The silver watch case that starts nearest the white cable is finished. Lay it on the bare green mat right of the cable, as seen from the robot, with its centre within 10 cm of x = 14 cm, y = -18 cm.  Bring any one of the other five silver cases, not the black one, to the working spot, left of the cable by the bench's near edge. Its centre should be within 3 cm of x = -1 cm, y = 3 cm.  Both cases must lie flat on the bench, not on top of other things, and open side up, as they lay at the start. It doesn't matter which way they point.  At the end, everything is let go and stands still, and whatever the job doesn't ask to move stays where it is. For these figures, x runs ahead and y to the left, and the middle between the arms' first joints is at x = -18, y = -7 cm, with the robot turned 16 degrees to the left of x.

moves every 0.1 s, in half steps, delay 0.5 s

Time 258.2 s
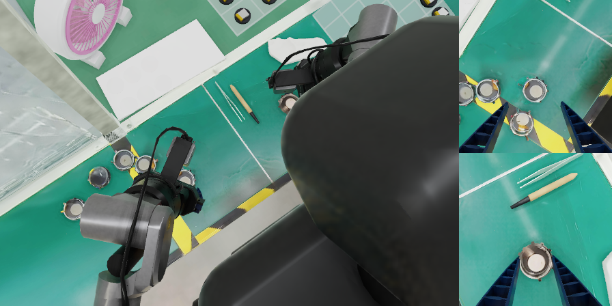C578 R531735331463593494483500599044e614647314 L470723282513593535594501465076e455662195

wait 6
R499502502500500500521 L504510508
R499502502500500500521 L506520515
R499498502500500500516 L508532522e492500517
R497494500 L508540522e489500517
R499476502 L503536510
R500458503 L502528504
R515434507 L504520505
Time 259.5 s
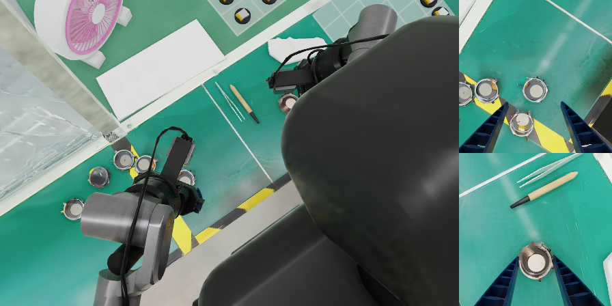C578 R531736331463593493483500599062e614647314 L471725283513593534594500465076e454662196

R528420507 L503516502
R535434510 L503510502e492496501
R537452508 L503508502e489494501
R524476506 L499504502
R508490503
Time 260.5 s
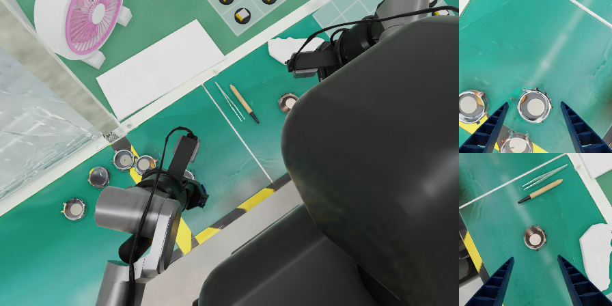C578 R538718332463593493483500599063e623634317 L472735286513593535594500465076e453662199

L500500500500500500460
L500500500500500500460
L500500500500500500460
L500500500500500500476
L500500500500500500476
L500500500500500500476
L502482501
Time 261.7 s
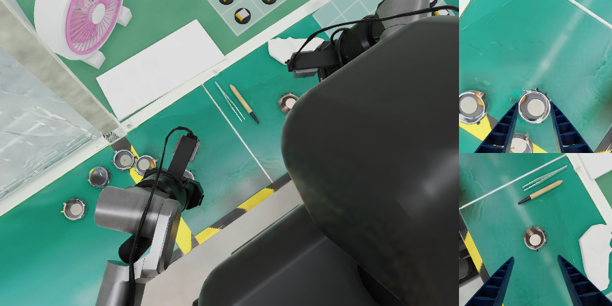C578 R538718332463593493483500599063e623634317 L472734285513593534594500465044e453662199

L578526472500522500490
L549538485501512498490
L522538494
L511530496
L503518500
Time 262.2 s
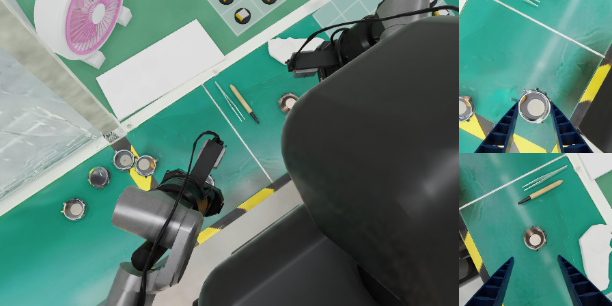C578 R538718332463593493483500599063e623634317 L488727280517593533587501451044e453661199

L503512500e492498507
L503506502e491498508
hold
hold
hold
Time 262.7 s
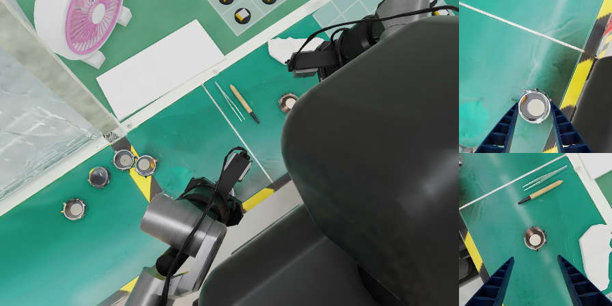C578 R538718332463593493483500599063e623634317 L494735278519593532584501446044e455663198

L500500500500500500520
L500500500500500500520
L500498500500500500516
hold
L500478497
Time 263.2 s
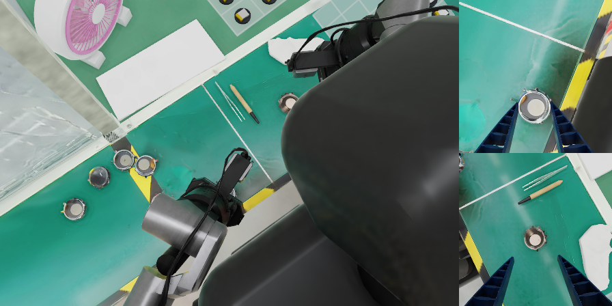C578 R538718332463593493483500599063e623634317 L494735278520593532584500446044e454662199

L500460497
L493436489e467480500
L484420478e457468494
L481432472
L480450474
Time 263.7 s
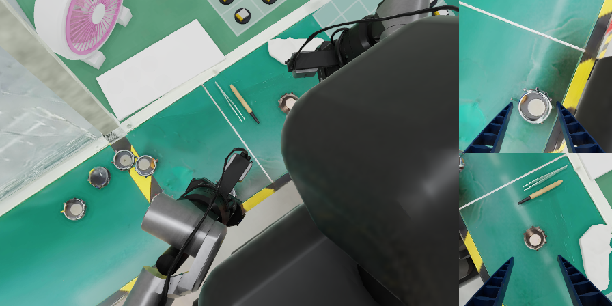C578 R538718332463593493483500599063e623634317 L494734278520593532584500446063e453661198

L488476483
L495492494e486490502
Le491496508
hold
L504496501
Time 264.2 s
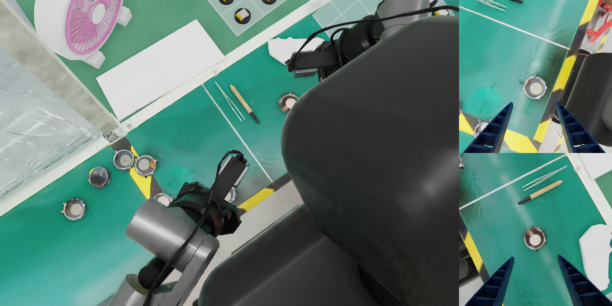C578 R538718332463593493483500599063e623634317 L491719273520593532584500446063e446656196

L504496501
hold
hold
hold
hold
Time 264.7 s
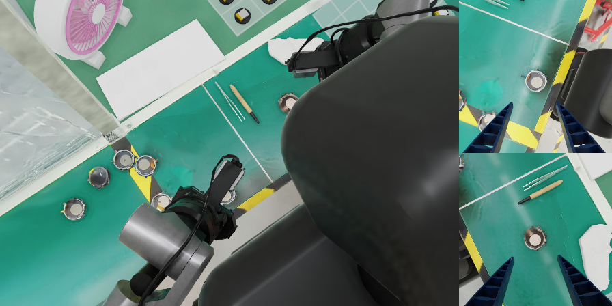C578 R538718332463593493483500599063e623634317 L490718272520593532584501446063e444654195

hold
hold
hold
hold
hold
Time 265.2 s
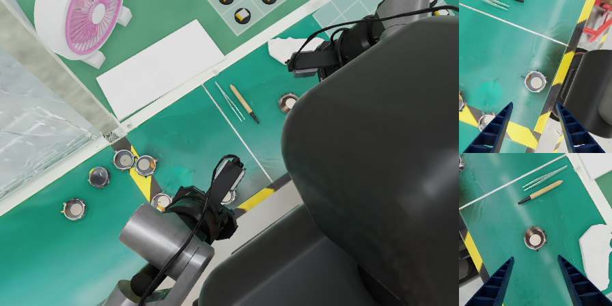C578 R538718332463593493483500599063e623634317 L490718272520593532584501446063e444654195

hold
hold
hold
hold
hold
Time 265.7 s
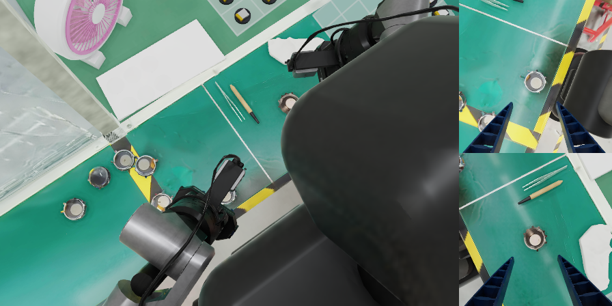C578 R538718332463593493483500599063e623634317 L490718272520593532584501446063e444654195

done
